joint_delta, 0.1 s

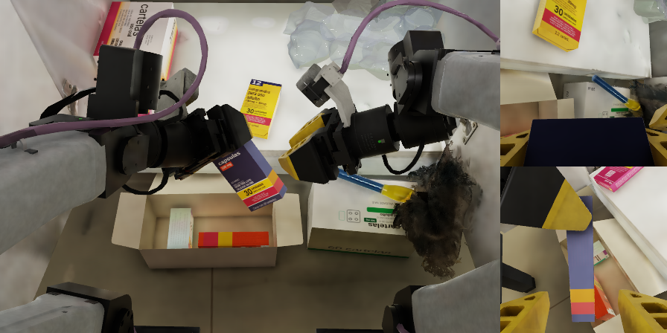R joints -1 81 43 -42 -58 -53, 242 -46 272, 11 85 -52, 87 -33 -36, 48. L joints -11 64 28 -11 29 -35, 266 48 256, 50 -59 -64, 0 -74 68, 62. Camera -89 3 711, 57 2 -82, 2 -100 -1

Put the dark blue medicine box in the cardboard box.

R508499496520506515499 L500500500500501500497
